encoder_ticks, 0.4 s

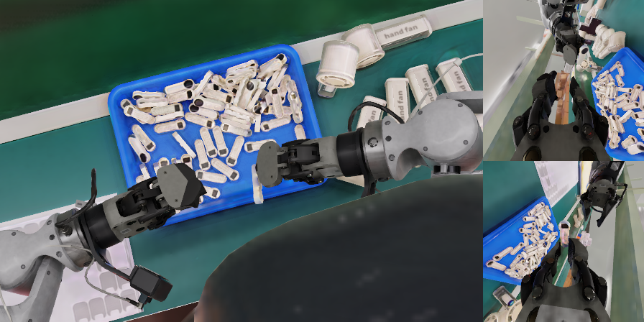R joints 1 -28 -31 -122 -115 1 -11, 296 -20 208, 14 89 -43, 18 40 90, 13. L joints 90 -46 -68 -104 134 6 57, 293 77 242, 15 -99 5, -19 -8 -98, 23. Camera 183 42 1022, 16 -4 -99, -26 -96 0
2057,1729,1694,658,739,2059,1928,13,3071,1519,1277,861,3576,2116,2699,23

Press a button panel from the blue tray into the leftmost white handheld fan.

2038,1735,1696,733,622,2258,1827,0,3019,1479,1309,903,3697,2276,2755,23
